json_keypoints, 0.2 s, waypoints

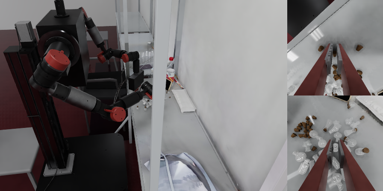R 472 73 30, 32 59 -74, 88 -48 0, 9. L 361 180 14, 0 0 -100, 57 82 0, 7. Camera 218 -1068 844, 13 82 -56, 99 -15 0
{"right": {"points": [432.8, 2.5, 119.5, 458.9, 79.7, 30.3, 484.3, 65.9, 30.4]}, "left": {"points": [360.9, 180.1, 134.1, 368.4, 191.7, 14.2, 352.7, 169.3, 14.1]}}

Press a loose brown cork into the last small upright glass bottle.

{"right": {"points": [432.8, 2.7, 119.7, 460.7, 78.7, 30.3, 482.4, 66.9, 30.4]}, "left": {"points": [360.9, 180.4, 134.0, 366.9, 189.7, 14.0, 354.2, 171.5, 14.0]}}
